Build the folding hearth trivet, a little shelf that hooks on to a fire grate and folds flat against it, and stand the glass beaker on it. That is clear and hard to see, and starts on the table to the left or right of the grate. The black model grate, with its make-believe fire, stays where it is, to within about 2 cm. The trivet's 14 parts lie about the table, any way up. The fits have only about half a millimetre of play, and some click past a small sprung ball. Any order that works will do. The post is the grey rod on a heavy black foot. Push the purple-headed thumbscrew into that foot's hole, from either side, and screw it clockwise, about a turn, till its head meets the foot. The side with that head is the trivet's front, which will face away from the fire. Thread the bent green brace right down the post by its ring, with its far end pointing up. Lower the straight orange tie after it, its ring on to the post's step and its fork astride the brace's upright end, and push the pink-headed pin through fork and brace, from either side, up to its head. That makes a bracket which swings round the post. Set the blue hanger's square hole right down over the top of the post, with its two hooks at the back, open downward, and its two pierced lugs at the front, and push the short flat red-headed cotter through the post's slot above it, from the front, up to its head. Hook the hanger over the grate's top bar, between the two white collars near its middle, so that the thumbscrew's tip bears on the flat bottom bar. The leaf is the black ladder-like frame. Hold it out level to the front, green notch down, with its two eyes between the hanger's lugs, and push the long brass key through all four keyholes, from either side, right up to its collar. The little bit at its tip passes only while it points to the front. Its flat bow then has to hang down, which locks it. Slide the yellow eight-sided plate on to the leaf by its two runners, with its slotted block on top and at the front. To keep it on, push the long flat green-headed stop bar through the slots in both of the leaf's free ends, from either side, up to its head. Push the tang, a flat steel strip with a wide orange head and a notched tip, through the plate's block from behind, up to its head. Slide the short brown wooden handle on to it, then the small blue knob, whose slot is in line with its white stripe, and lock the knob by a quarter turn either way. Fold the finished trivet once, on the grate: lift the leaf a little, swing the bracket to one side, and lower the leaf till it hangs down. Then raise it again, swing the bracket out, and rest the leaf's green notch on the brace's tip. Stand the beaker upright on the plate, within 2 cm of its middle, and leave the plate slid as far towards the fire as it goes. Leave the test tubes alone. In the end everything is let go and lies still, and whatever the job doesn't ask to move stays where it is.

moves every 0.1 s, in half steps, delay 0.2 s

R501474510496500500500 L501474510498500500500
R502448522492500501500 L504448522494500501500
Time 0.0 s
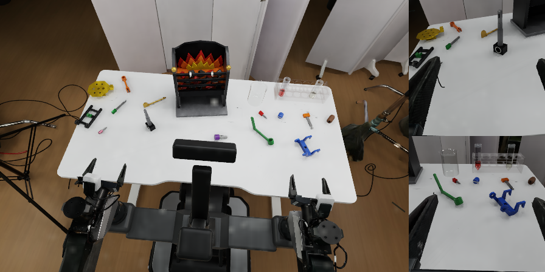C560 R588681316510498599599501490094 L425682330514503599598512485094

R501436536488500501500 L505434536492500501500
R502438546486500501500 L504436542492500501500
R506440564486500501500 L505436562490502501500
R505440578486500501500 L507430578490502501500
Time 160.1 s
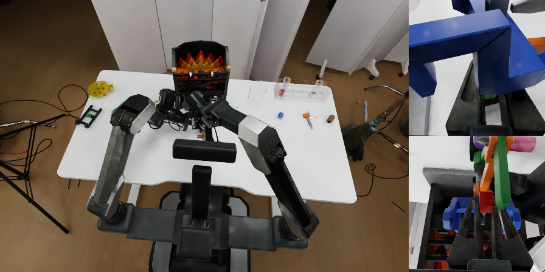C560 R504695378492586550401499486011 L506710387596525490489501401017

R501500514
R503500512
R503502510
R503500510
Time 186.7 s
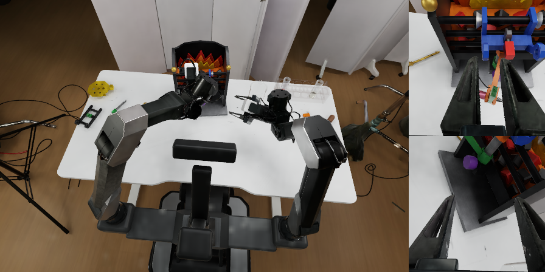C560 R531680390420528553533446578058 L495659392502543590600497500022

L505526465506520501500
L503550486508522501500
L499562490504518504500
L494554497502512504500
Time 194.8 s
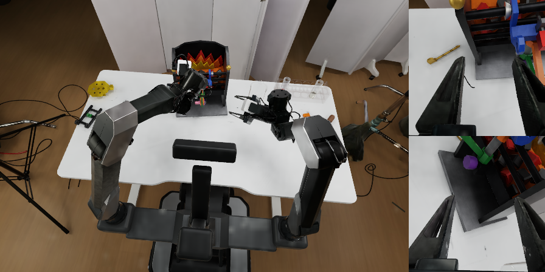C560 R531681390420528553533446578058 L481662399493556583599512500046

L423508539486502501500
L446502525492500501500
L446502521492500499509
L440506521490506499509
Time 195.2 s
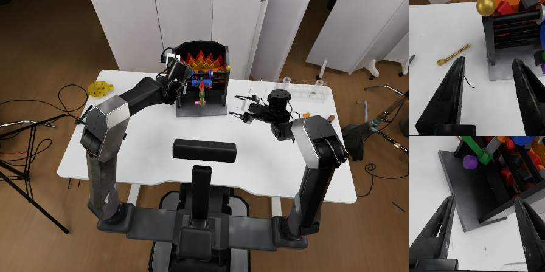C560 R531681390420528553533446578058 L472664404494561579599513498046

L418506529488502499505
L443502519494500499500
L445502515494502499505
L437502514494508497505
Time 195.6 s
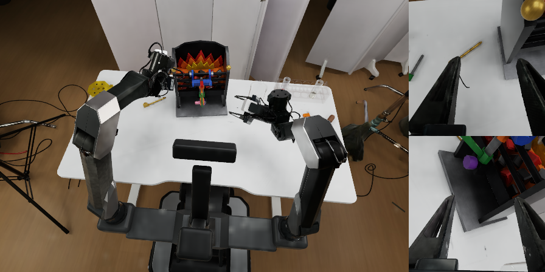C560 R531681390420528553533446578058 L461666408497567574599513492056

L415502520492504497500
L441498513
L443502511498502498506
L439506511498508496506
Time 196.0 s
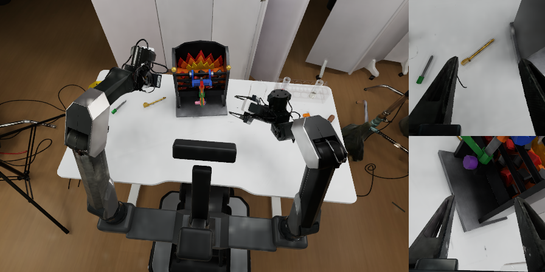C560 R531681390420528553533446578058 L450667411502570571599511487060

L417508513495504494500
L443504509
L445512511498502496505
L443524511497508494505
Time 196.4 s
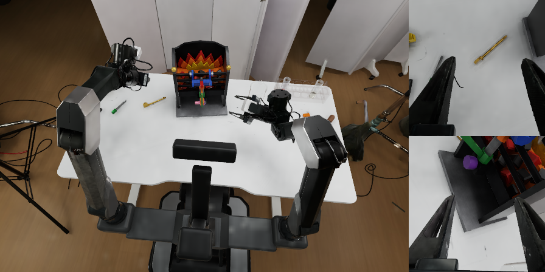C560 R531681390420528553533446578058 L439668413505572569598509484064

L423532515497504494500
L445524509
L449530509498500496506
L445534509499506494506
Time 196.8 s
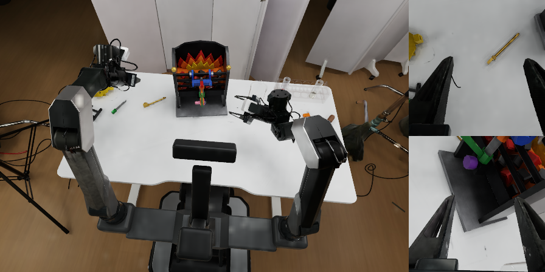C560 R531681390420528553533446578058 L429672415511572568598506479069

L427544511499504494500
L448532507
L450530502499500494500
L446532501503504494500
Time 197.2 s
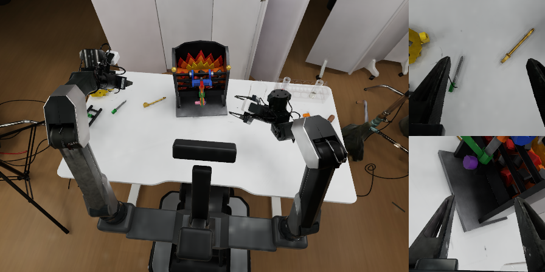C560 R531681390420528553533446578058 L419679417517572568597502474074

L426538499503502494500
L449532496
L449528492501500494500
L443530491505504493500
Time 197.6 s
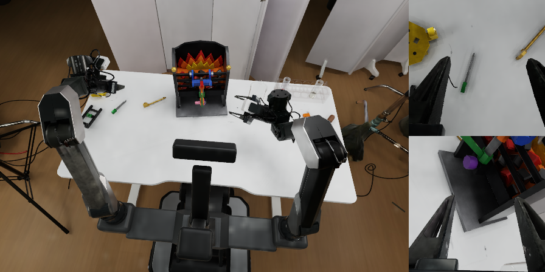C560 R531681390420528553533446578058 L409685417520570568596499473074

L425536487505502493500
L449528488
L450526484506500495500
L446526481512504495500
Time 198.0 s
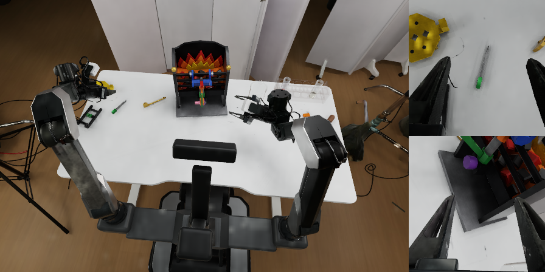C560 R531681390420528553533446578058 L399691415525567570595497469074

L427534472509500493500
L450524480504498496500
L452524476506500495500
L449522470514504495500
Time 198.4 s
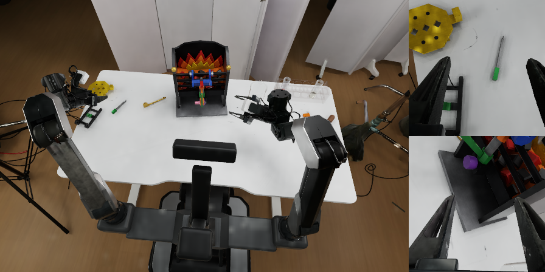C560 R531681390420528553533446578058 L390695412528562573595496468074

L430528462514498495500
L451524472506498495500
L457522470510498497500
L452524462516500497500
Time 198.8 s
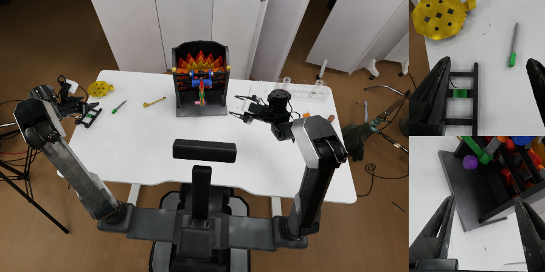C560 R531681390420528553533446578058 L380699406531555578593497465074

L439534451516498497500
L457526466508498497500
L470536475506498497500
L476544478510500499500
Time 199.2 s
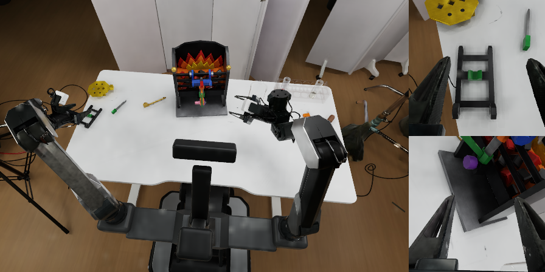C560 R531681390420528553533446578058 L372704400532548582593498464074

L474554476508498497500
L478550478504498496500
L487526487
L493520493
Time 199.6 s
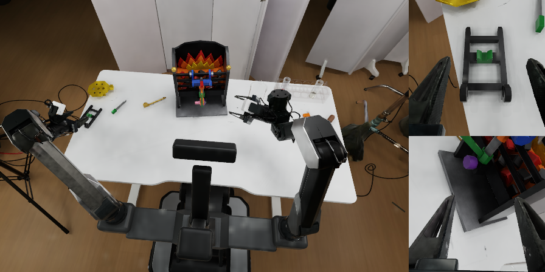C560 R531681390420528553533446578058 L369712397533543584593500464074

L498520496504498502500
L498520496
L499522494
L498518496
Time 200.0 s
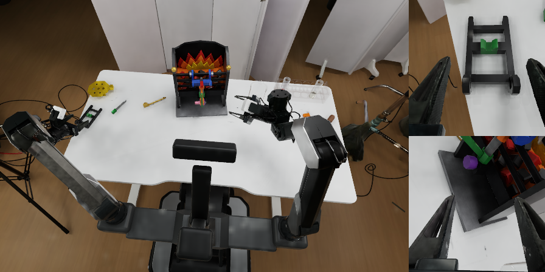C560 R531681390420528553533446578058 L368717396532542585593501464074

L496514496
L498516496
L498514496
L498510496
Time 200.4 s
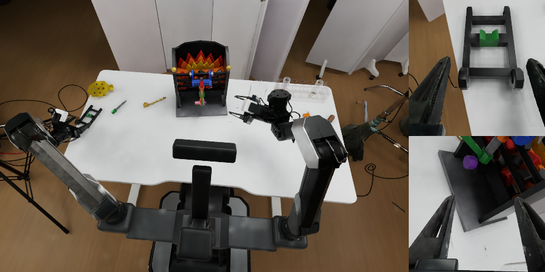C560 R531681390420528553533446578058 L368720396532542585594501465074

L498504496
L498500496
hold
L498498498
